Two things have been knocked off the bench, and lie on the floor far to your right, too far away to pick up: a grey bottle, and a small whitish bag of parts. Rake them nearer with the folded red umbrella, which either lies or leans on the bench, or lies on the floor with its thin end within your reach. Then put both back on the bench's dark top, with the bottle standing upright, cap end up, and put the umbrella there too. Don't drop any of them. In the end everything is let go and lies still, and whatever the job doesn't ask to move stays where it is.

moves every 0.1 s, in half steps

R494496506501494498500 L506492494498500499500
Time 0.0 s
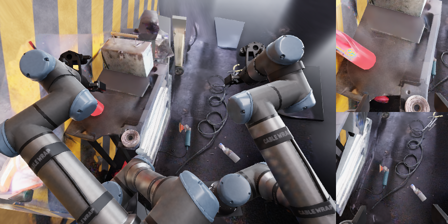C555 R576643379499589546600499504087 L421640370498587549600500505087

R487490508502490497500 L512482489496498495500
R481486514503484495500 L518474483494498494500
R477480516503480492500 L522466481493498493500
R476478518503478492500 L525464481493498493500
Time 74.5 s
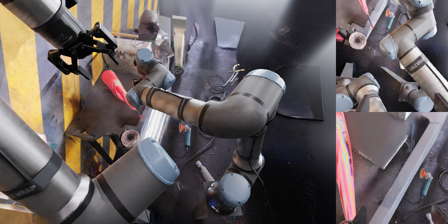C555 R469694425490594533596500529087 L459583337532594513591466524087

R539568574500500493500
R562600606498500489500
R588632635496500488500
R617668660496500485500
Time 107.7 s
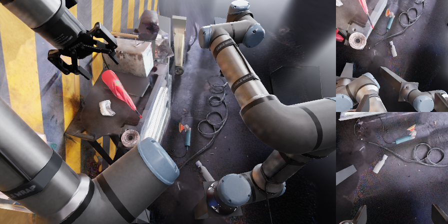C555 R574664421506600497542500591086 L459583337532594513591466524087

R503502499
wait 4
R497504505
R495516518
R491538539498502499500
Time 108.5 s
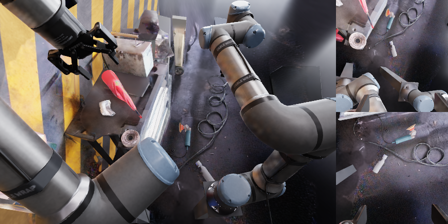C555 R574664421506600497543500590086 L459583337532594513591466524087

R486566565498504499500
R481596593497508498500
R476630619497510498500
R473666638497512498500
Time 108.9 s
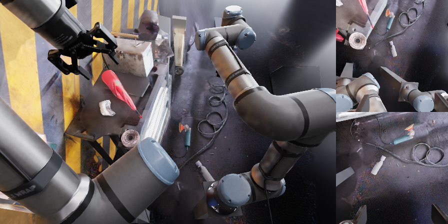C555 R572675431507600496545501589086 L459583337532594513591466524087

R470704653497514498500
R477668622497512498500
R476696626497514498500
R475730628497516498500
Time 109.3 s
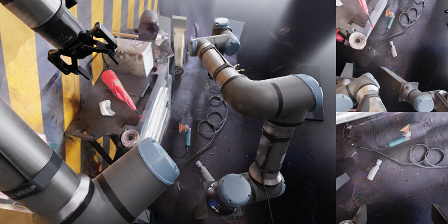C555 R569697448508600494550501587086 L459583337532594513591466524087

R481690600497512498500
R481736605497514498500
R482780603497516498500
R487732580497514498500
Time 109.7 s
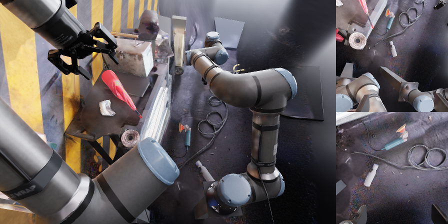C555 R567724461508599492555502584086 L459583337532594513591466524087

R487782578497516498500
R492712552497512498500
R493768546498514496500
R496706531498510496500
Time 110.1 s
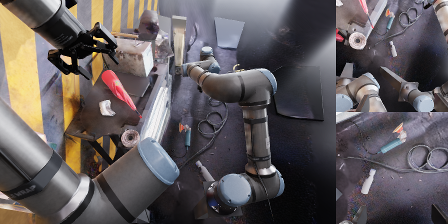C555 R565754468509599491559503580086 L459583337532594513591466524087

R499772523498514496500
R500712514497510498500
R502778501497514498500
R502716497497512498500
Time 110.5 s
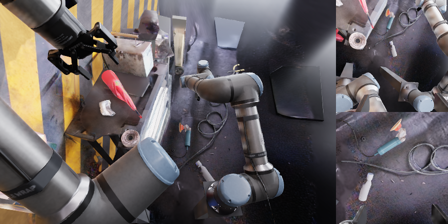C555 R565779471509599489563503578086 L459583337532594513591466524087

R507782476497514498500
R507720476497512498500
R513784451498514496500
R512720457498512496500
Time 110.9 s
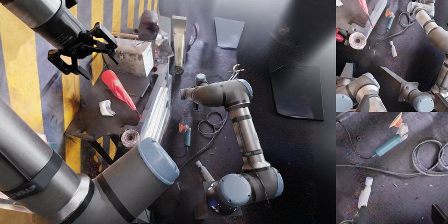C555 R566812468510599487567503574086 L459583337532594513591466524087

R518780426498514496500
R515714438498512496500
R521770403498514496500
R519708421497510498500
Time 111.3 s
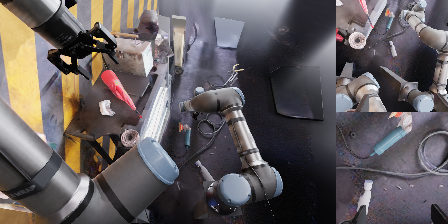C555 R568842460511598486571502570086 L459583337532594513591466524087

R525758382497514498500
R520698405497510498500
R529742366498514496500
R524686391498510496500
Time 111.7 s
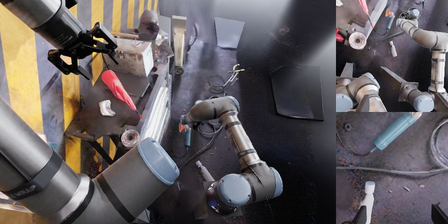C555 R571868447511598484574502567086 L459583337532594513591466524087

R534724352498514496500
R526670381499510497500
R533704342498512496500
R528654375498510499500
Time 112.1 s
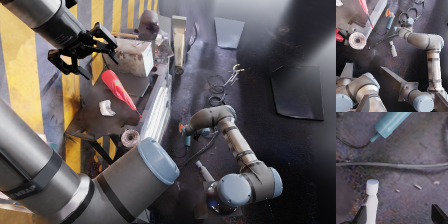C555 R574889434512598483577502564086 L459583337532594513591466524087

R535682336498512496500
R541698304498512496500
R535660336498510496500
R540666313498512496500
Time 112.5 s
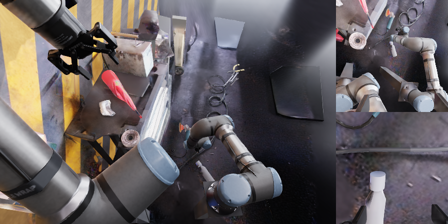C555 R579913412512598482580501559086 L459583337532594513591466524087

R542660302498512496500
R533622342497510498500
R534620333497510498500
R534608337497508498500
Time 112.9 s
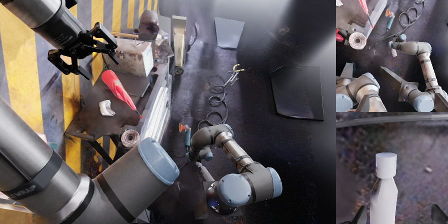C555 R583929391513597480583501556086 L459583337532594513591466524087

R533598342499508497500
R529584359499508497500
R523562390499506497500
R515540426
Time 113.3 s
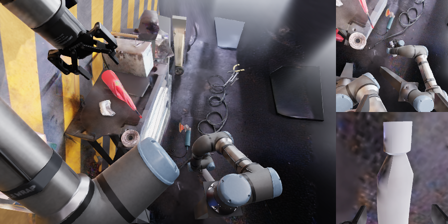C555 R586939376513597479584500554086 L459583337532594513591466524087

R510524456
R504512476
R503506488
R502504494
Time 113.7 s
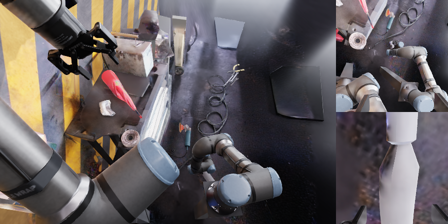C555 R587941371514597479585500553086 L459583337532594513591466524087

R501502496
hold
hold
hold
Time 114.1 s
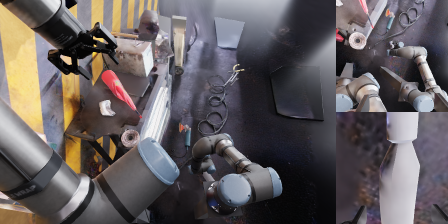C555 R587942370514597479585500553086 L459583337532594513591466524087

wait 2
R499512504500502500500
R498524506499504502500
R499534509499506502500
R499542509499506502500
R501544510502508501500
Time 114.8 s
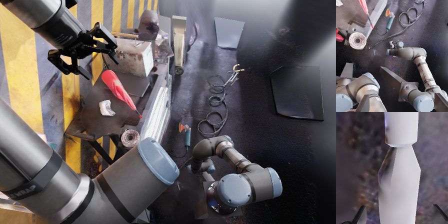C555 R587945371513597479586500551086 L459583337532594513591466524087

R499542509502506501500
R499542509
R497544508
R497546508
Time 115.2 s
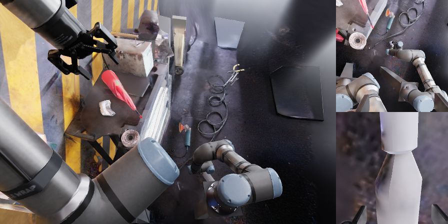C555 R587951373512597479587500549086 L459583337532594513591466524087

R497548508
R497548505
R497544505
R498534503
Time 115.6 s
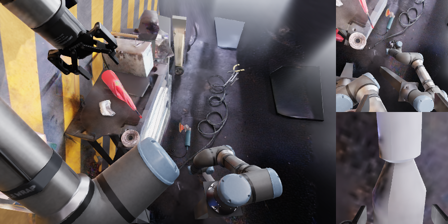C555 R587956373512597479587500549086 L459583337532594513591466524087

R498522503
R499512502
R500506500
R500502500498502499460
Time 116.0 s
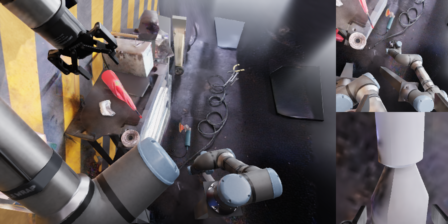C555 R586958374512597479587500549086 L459583337532594513591466524087

R500500500498500499460
R500500500500500500460
hold
R500500500500500500460
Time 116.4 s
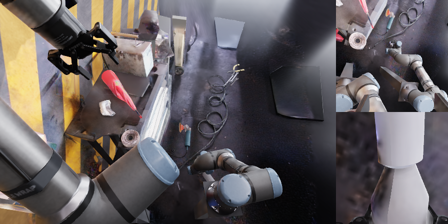C555 R586958374512597479587500549067 L459583337532594513591466524087

R500500500500500500460
R500498500500500500460
R500498500500500500460
hold
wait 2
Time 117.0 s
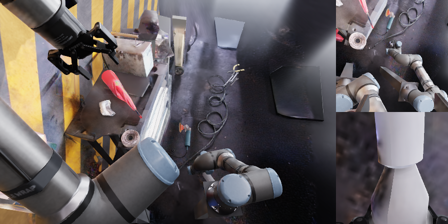C555 R586958374512597479587500549066 L459583337532594513591466524087

hold
R499462502
R499428502
R499394504
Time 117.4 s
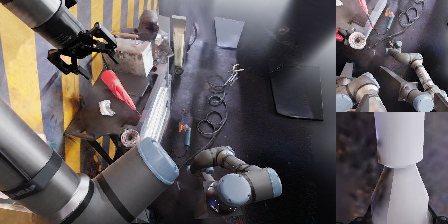C555 R586957373512597479587500549066 L459583337532594513591466524087

R499372504
R501396503
R499424502
R499456502
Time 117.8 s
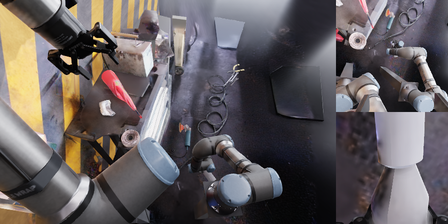C555 R586943373512597479587500549066 L459583337532594513591466524087

R499478502
R499490502
R499496504
hold
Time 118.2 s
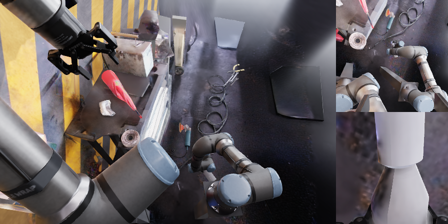C555 R586941373512597479587500549066 L459583337532594513591466524087

hold
hold
hold
hold
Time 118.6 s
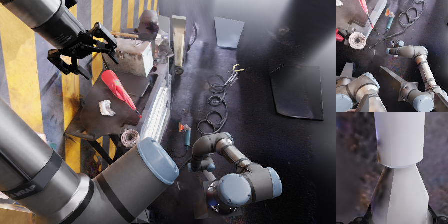C555 R586940374512597479587500549066 L459583337532594513591466524087

hold
R501502496
R502502494
R502502494
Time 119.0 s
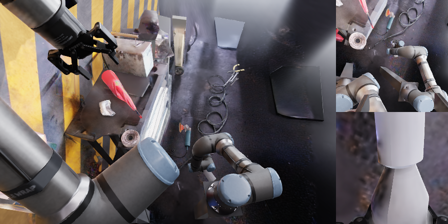C555 R586941374512597479587500549066 L459583337532594513591466524087

R502500494
hold
hold
hold
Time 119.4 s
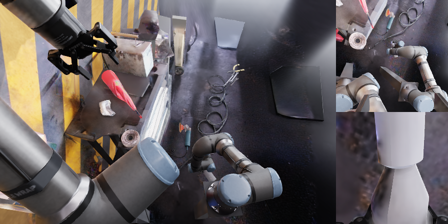C555 R586941373512597479587500549066 L459583337532594513591466524087

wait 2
R499500504
R499500504
R499500504
R496450507
R492402509503498502490
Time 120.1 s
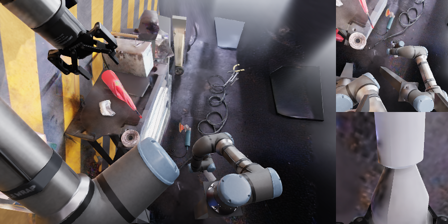C555 R586939373512597479587500549066 L459583337532594513591466524087

R479360517507496504490
R467332524512496508490
R472362520510496507490
R463358526515494510490
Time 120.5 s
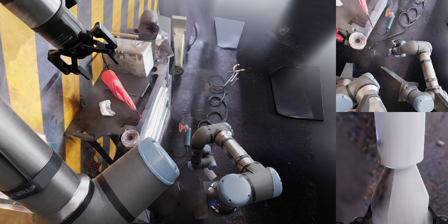C555 R584922376510598483587500550066 L459583337532594513591466524087

R456354531518494512490
R446340538525492517490
R440326544530492520490
R451364534525494517490
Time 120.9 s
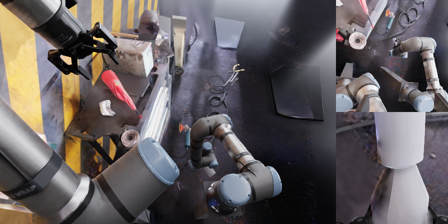C555 R579907380505599491585500552066 L459583337532594513591466524087

R450360536530494520490
R447356539534494525490
R441340545541492529490
R452372536532494524490
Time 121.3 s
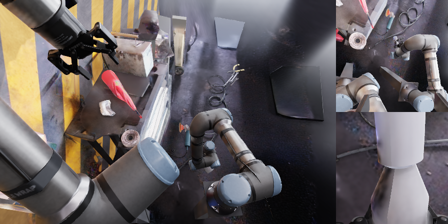C555 R571887385495600506584501555066 L459583337532594513591466524087

R450362539537494527490
R448356542539494528490
R442340548546492533490
R437328552549492535490
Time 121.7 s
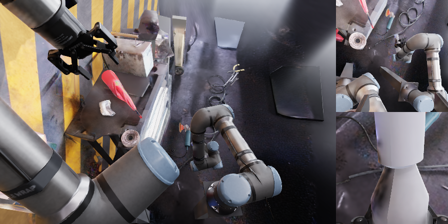C555 R565870391483596522582502557066 L459583337532594513591466524087

R449364541539494528490
R448360542541494529490
R447354544541492532490
R441340549545492537490
